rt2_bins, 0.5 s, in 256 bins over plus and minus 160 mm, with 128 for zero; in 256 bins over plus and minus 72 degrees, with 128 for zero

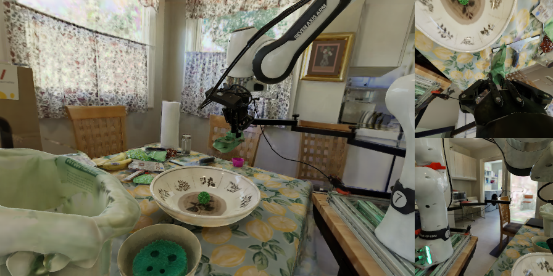R 423 -287 210, -5 -33 -94, 76 -63 18, 21. Camera 424 465 346, 14 -97 -22, -98 -16 8

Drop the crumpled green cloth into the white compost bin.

0 163 220 175 134 132 163 255
